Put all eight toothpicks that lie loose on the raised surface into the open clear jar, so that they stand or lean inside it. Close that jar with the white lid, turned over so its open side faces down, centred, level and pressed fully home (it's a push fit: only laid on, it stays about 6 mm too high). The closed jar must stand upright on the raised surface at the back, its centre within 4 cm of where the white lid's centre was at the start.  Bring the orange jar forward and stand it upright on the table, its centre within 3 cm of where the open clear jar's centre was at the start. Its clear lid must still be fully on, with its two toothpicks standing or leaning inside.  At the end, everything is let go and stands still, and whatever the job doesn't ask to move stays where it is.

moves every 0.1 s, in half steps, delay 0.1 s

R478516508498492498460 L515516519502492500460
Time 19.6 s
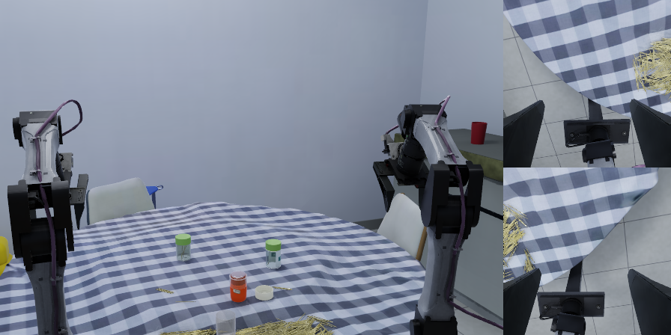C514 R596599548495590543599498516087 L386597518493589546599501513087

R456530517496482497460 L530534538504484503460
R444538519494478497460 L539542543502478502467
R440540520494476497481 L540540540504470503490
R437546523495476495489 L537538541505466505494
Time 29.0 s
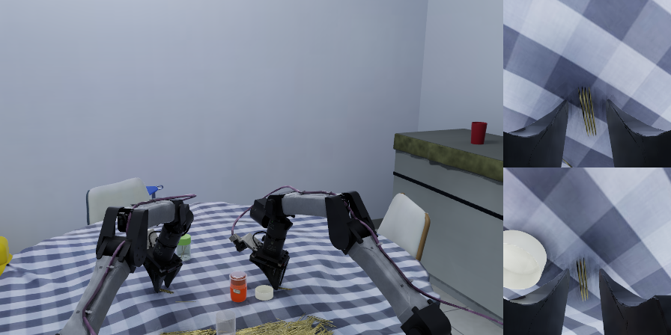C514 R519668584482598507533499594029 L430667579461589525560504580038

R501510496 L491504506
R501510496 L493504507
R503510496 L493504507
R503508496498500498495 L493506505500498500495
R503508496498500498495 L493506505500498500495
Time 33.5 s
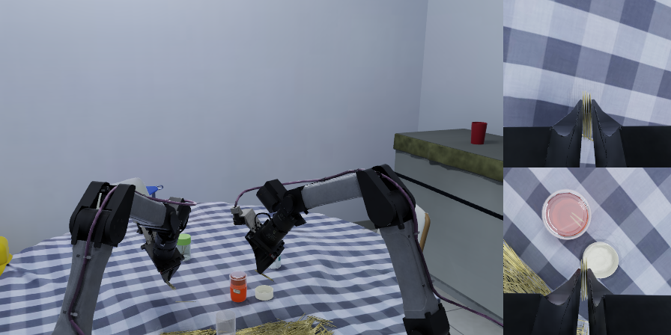C514 R505648565446580526535494593006 L435656573474576559581484556008

R462392437515504543500 L555408475533536496500
R466398437513504541500 L555410475531534495500
R467402433515504543500 L558408472533538496500
R467408433516504548500 L560404468536542494500
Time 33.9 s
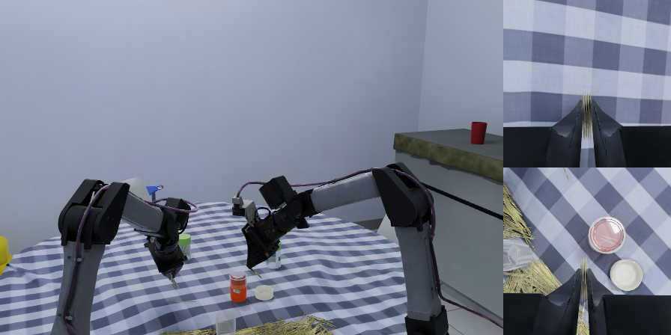C514 R497640555432567530536494593006 L439652569483568571589479542008

R480424450512506537500 L554412473530534493500
R499440473506508521500 L556410471532538493500
R507448497506508513500 L560410468538542494500
R507446505508508514500 L566406457540548495500
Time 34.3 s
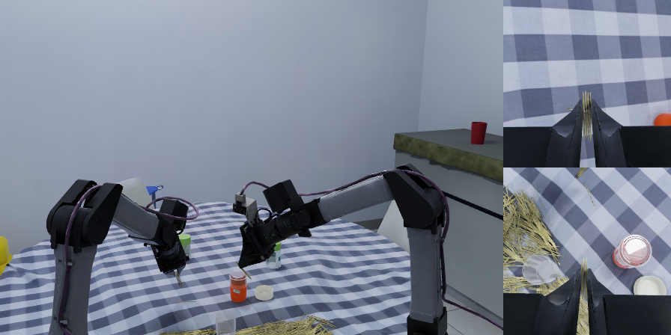C514 R493636547424557531536497593006 L443647566494559580594475525008

R505442505510506514500 L569402453539550497500
R506444503510506512500 L571402454541552497500
R508444503510506512500 L571404454541552497500
R506448503510504510500 L570408449541552497500
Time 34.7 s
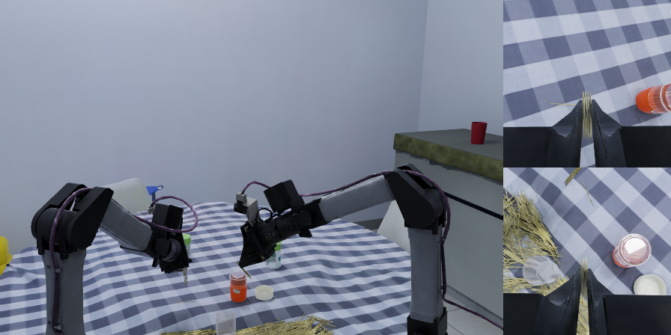C514 R493635548423555533537497593006 L450641561511545589597474501008

R502466502507502507500 L570408447541554497500
R500488500 L571410445541554497500
L573412444541554497500
L574418440541554497500
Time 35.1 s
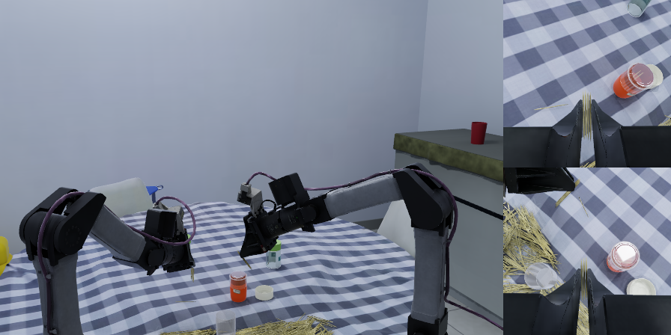C514 R493629548421550536539495592006 L457635556530531590594477477008

L572424438541556497500
L572432436543556497500
L573438432543556497500
L576452428541556497500
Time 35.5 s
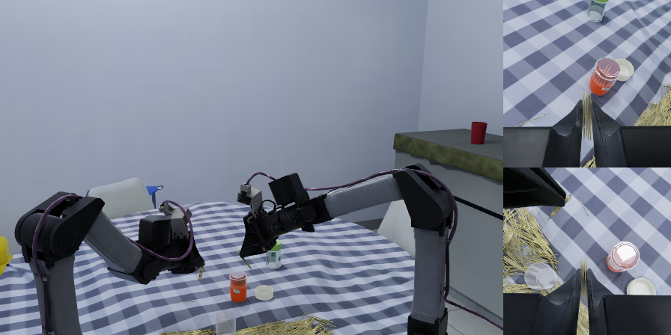C514 R493629548421550536539495592006 L464632550549516586587484453008

L576468426541556499500
L574492426536554500500
L567512429530550503500
L560512435526544503500
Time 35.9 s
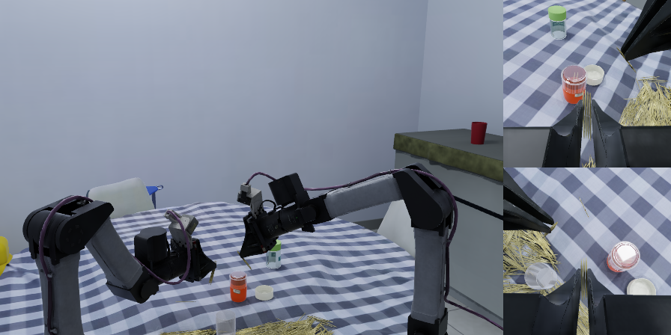C514 R493629548421551536539495592006 L472631543566500575575495434008

L552502444522536500500
L545496453518530499500
L538492458516526499500
L535486464517524497500
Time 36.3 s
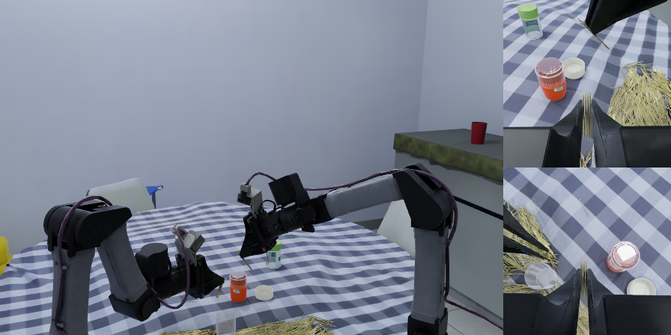C514 R493629548421551536539495592006 L477637538575497566566501425008

L533480465515522497500
L530480467513520496500
L530476469515520495500
L530478469515518495500
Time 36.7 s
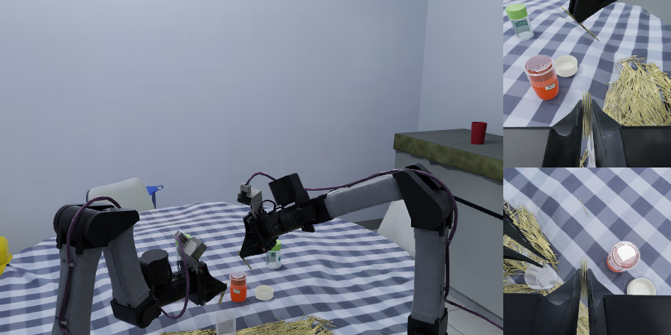C514 R493629548421551536539495592006 L479640536578496562562504422008

L530480469513518496500
L527474472511516496500
L523466476509514494500
L522464478509514494500
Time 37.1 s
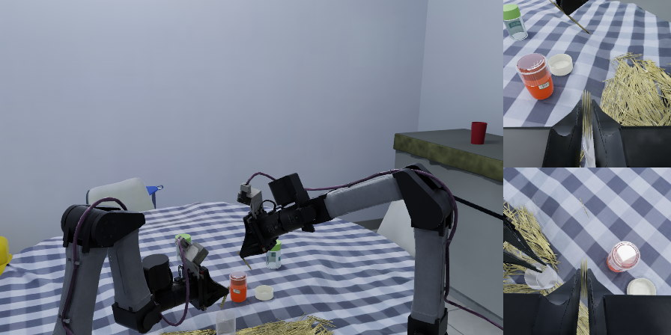C514 R493629548421551536539495592006 L480642535580496560560506420008

L522464479509512494500
L522464479510512492500
L520464479510512492500
L517470483507510495500
L510478490505506497500
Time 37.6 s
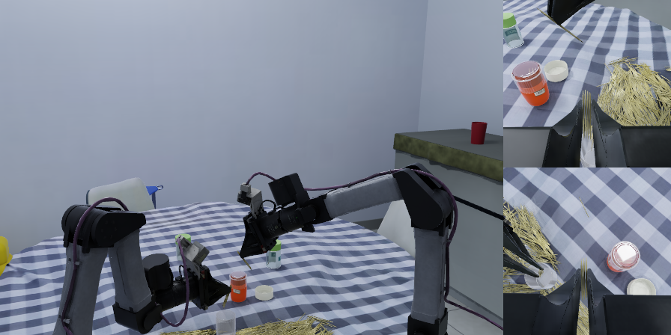C514 R493629548421551536539495592006 L482640533582493557557507418008

L505478495505504497500
L502478498505502495500
L502482500
L500488502
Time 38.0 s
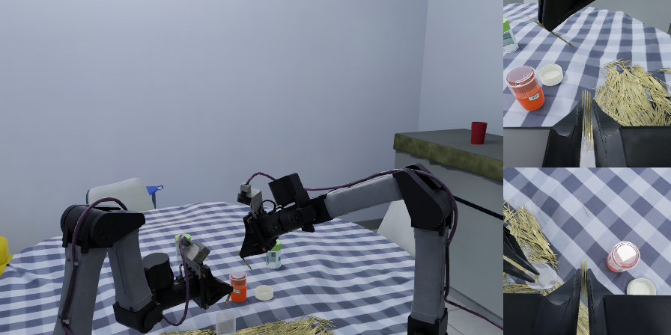C514 R493629548421551536539495592006 L483639532583492555555508417008

L500492502
L500494502
L500496502
hold
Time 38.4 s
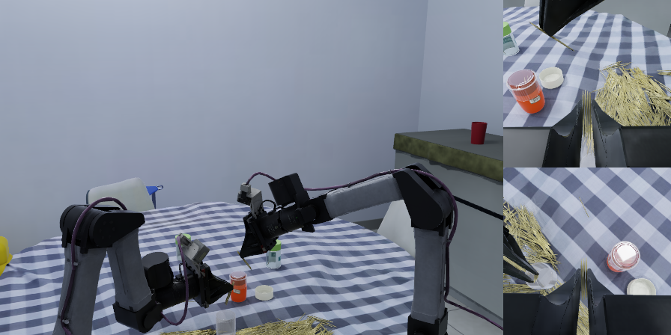C514 R493629548421551536539495592006 L483638532583491554555508417008

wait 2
L499518504495498503500
L499536504491498506500
L499538504491498506500
L499550504486498508500
L499556504486498510500
L499558504486498510500
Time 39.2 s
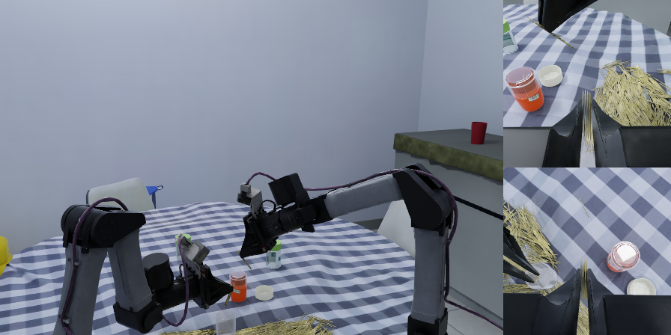C514 R493629548421551536539495592006 L483640532583492554555507417008

L499548504488498508500
L499544504488498508500
L499542504488498508500
L500544502488498508500
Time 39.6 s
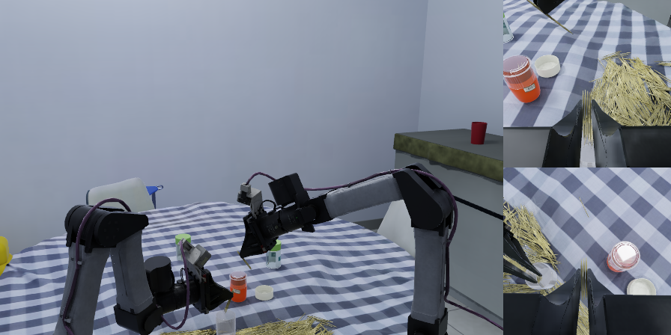C514 R493629548421551536539495592006 L483643532584496555555506417008

L500546502491498506500
L499546504491498506500
L500538502491498506500
L500528502493498505500
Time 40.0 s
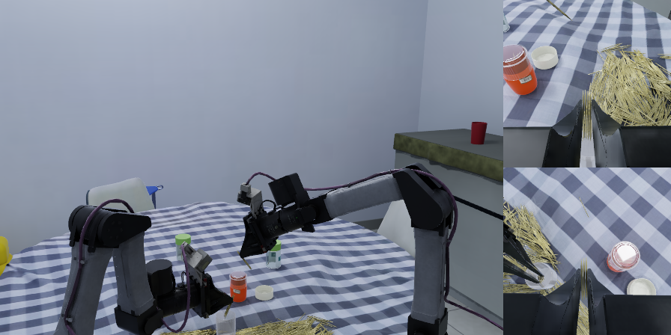C514 R493629548421551536539495592006 L483647532584499555555504416008

L500524502495498505500
L500524502495498503500
L500524502495498503500
L500524502495498505500
L500520502495498503500
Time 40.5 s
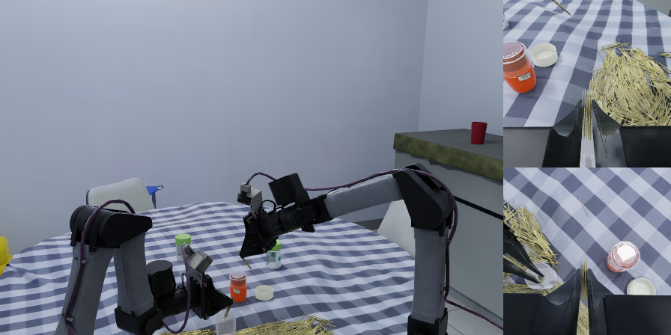C514 R493629548421551536539495592006 L483648532584500555555504416008

L499512504
L499508504
hold
L502498502
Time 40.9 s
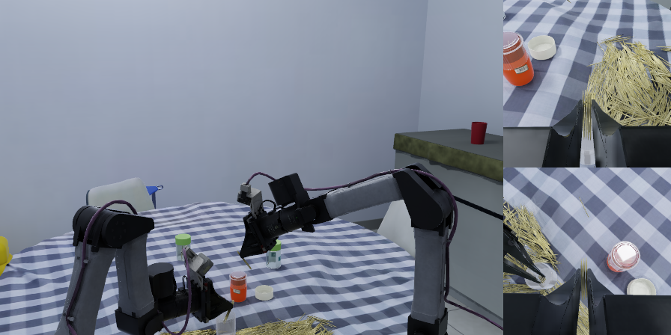C514 R493629548421551536539495592006 L483650532583502555555503417008

L502498502
hold
hold
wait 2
L500498500500500500516
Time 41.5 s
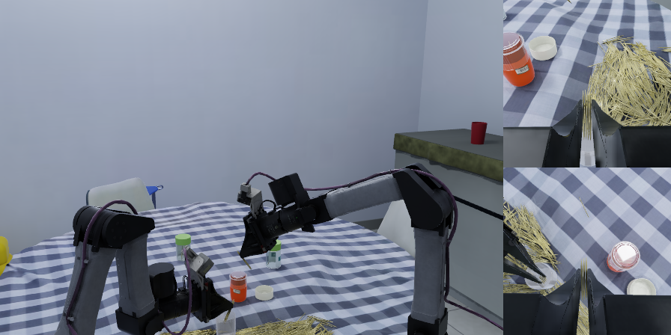C514 R493629548421551536539495592006 L483650532583502556555503417008

L500498500500500500516
L500498500500500500511
hold
hold
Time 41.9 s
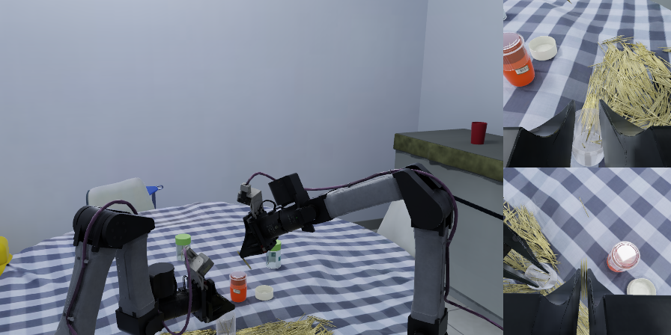C514 R493629548421551536539495592006 L483650532583502556555503417023

hold
L500468502507500495507
L500438502514500490507
L500436502516500491500
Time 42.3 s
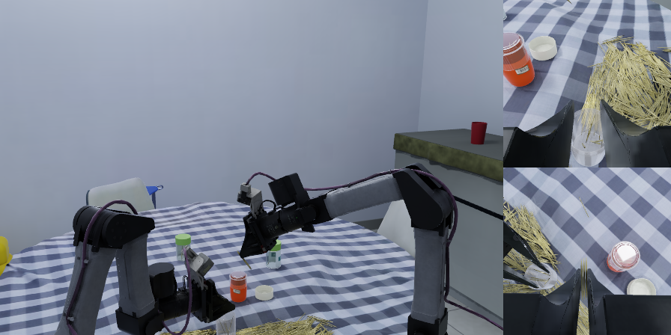C514 R493629548421551536539495592006 L483650532583501556555503417028

L494446509507506507500
L487470514498510524500
L485458518500516533500
L482448521507520532500
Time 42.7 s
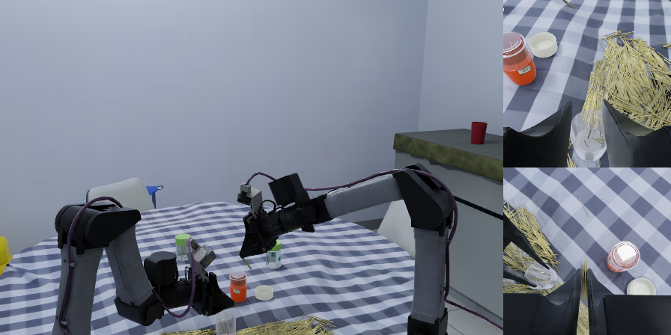C514 R493629548421551536539495592006 L482648534583513554554502416030

L484452522508522534500
L484456522508524534500
L481460525508524534500
L481458529508526534500
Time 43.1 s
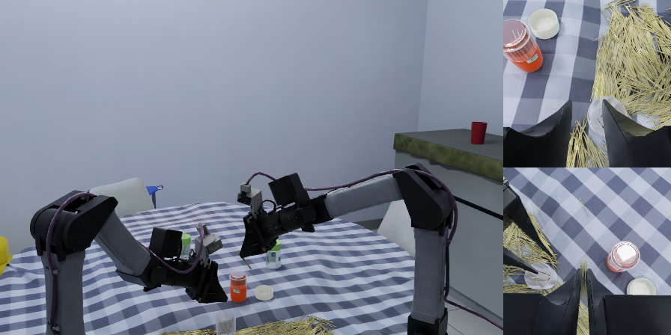C514 R493629548421551536539495592006 L479647537581537544546505411030

L480462535508526534500
L479466539508526534500
R489502484505500515500 L476484543506526536500
R480506466511500530500 L472502542502524537500
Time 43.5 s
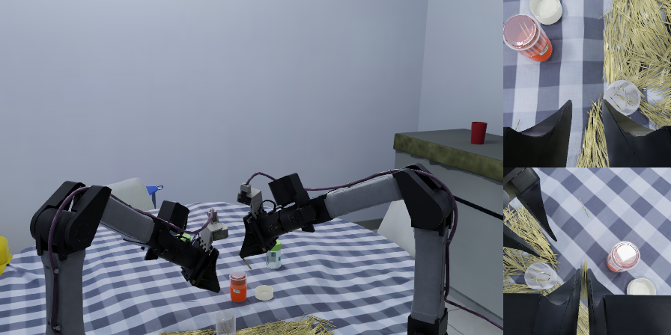C514 R492629548420549536539495592006 L475643541575557533535509407030

R479516448510500538500 L467508547501522539500
R483512444509502542500 L464510555501522539500
R485514447508504544500 L459514560501520539500
R485526449507506542500 L457518561501520541500
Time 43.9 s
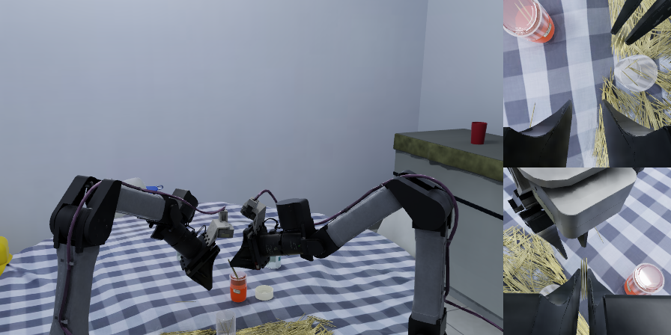C514 R486632541410523538538494592006 L471644545563575520523507403030

R484562454504506535500 L453524561499520542500
R484590463499506526500 L453526561499520540500
R493582481496508513500 L461522550501514529500
R499550496493508503500 L461522546501514527500
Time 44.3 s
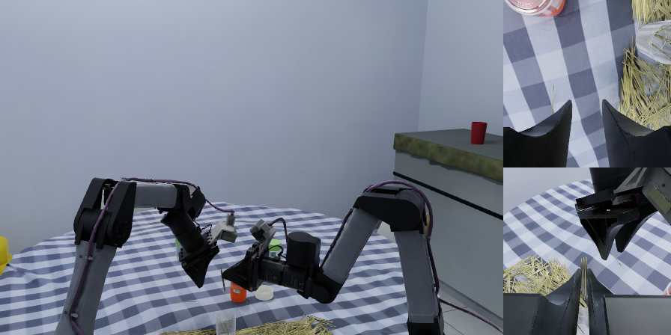C514 R481638532408497538538496592006 L466648553546588511512506401030

R503514507496506501500 L460520540497512526500
R503496507497504504500 L464522542495512526500
R501498504 L470522531497508518500
R501500504 L475520528500506514500
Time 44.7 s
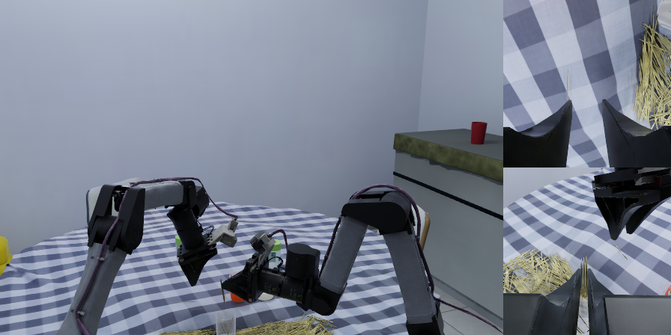C514 R481642531408497540540497592006 L461650558534594506506504400030

R501502504 L474516522498506514500
L476516522496506513500
L476520520496506511500
L476520518496504511500
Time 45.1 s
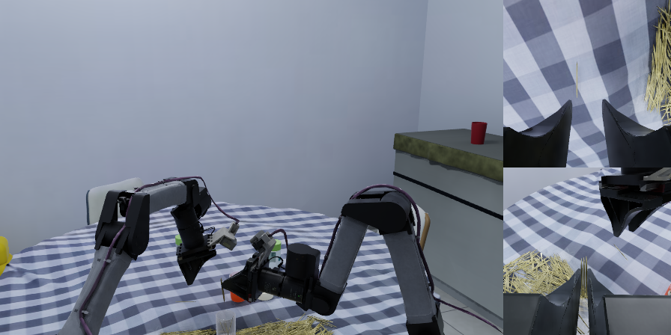C514 R481642532409496540540499591006 L459651561527596504502504400030

L477518516496504511500
L478518519496504511500
L483518515497504508500
L486516510
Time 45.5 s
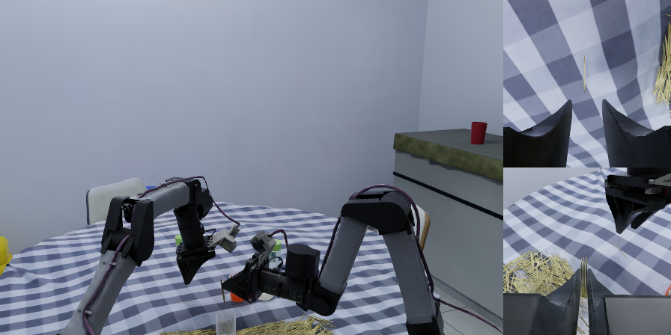C514 R481642532409497540541499591006 L458652564521598503500503400030

L487512504
L489510502
L489510502
L490510500
